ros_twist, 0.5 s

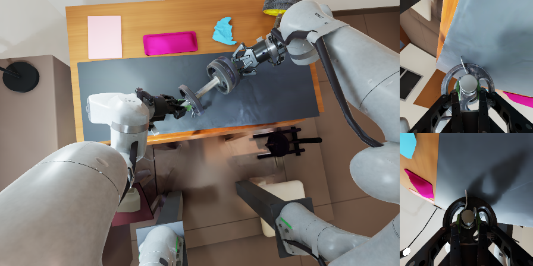R 707 -97 76, -9 72 -69, -78 -48 -40, 38. L 570 126 75, 10 -76 -64, 76 48 -45, 38. Camera 396 136 737, 7 -8 -99, -14 -99 7

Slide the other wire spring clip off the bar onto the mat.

right_twist: {linear: {x: 0.045, y: -0.067, z: 0.002}, angular: {x: -0.01, y: 0.00, z: -0.01}}
right_gripper: {position: 0.000}
left_twist: {linear: {x: -0.041, y: 0.063, z: 0.003}, angular: {x: 0.01, y: 0.00, z: -0.01}}
left_gripper: {position: 0.000}
